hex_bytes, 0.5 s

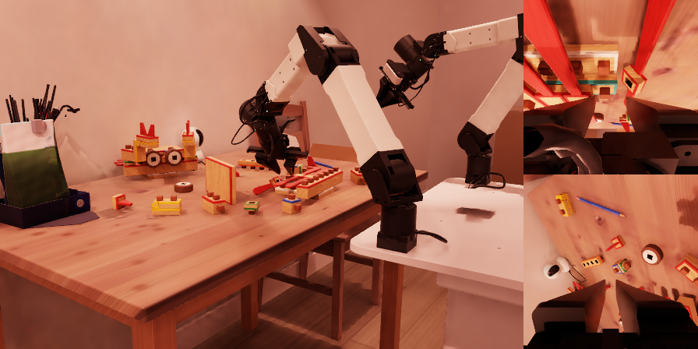R 349 118 1542, -62 71 33, 36 63 -69, 11. L 62 280 1339, 31 78 55, -86 -2 51, 39. Camera 334, 0 21 98, 100 0 0

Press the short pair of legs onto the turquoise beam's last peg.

800800800800800800E478167F880480680C7FD8F3
